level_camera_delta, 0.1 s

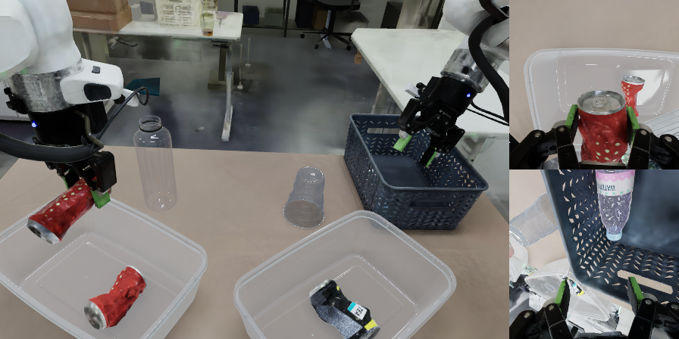R 353 412 607, -44 82 -36, 88 48 2, 70. L -243 392 426, 6 100 -2, 88 -6 -47, 53. Camera 573, 4 61 79, 100 -6 0

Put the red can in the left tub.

R500504501500500500499 L492504498501502503461
